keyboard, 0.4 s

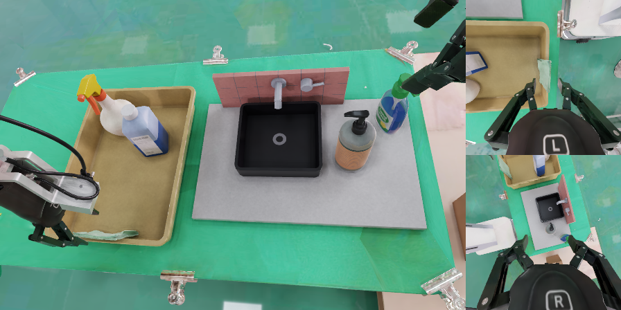R 155 322 277, -41 90 16, 35 -1 94, 96. L -396 565 162, 2 99 -10, -10 -10 -99, 56. Camera 700, -17 88 45, 98 19 0

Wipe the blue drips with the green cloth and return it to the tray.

L> d9 r46 w21 i1 j1 z4
